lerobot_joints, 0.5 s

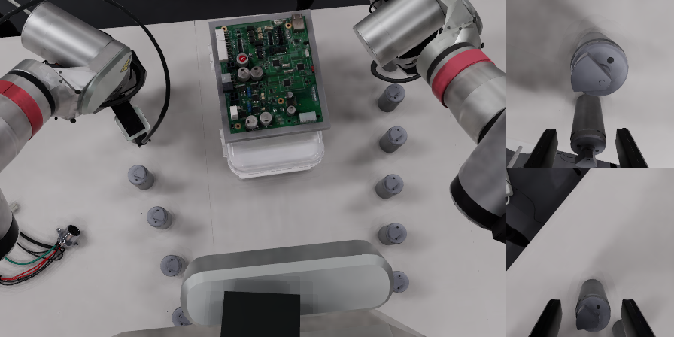R joints -64 -31 50 -35 -40 56 -13, 476 -293 67, 21 -25 -95, -76 -65 0, 54. L joints -72 27 -73 -39 -114 -53 30, 457 192 64, 13 6 -99, -44 90 0, 54. Camera 134 -9 944, 18 -2 -98, -10 -99 0
{"right_j1.pos": -63.5, "right_j2.pos": -30.6, "right_j3.pos": 50.0, "right_j4.pos": -35.4, "right_j5.pos": -39.6, "right_j6.pos": 56.5, "right_j7.pos": -12.7, "right_grip.pos": 61, "left_j1.pos": -72.1, "left_j2.pos": 27.3, "left_j3.pos": -72.7, "left_j4.pos": -39.1, "left_j5.pos": -113.6, "left_j6.pos": -53.5, "left_j7.pos": 30.2, "left_grip.pos": 61}

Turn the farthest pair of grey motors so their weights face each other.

{"right_j1.pos": -63.7, "right_j2.pos": -29.6, "right_j3.pos": 50.1, "right_j4.pos": -32.9, "right_j5.pos": -39.7, "right_j6.pos": 54.6, "right_j7.pos": -14.0, "right_grip.pos": 62, "left_j1.pos": -71.9, "left_j2.pos": 26.0, "left_j3.pos": -72.7, "left_j4.pos": -36.4, "left_j5.pos": -113.0, "left_j6.pos": -52.4, "left_j7.pos": 34.2, "left_grip.pos": 62}
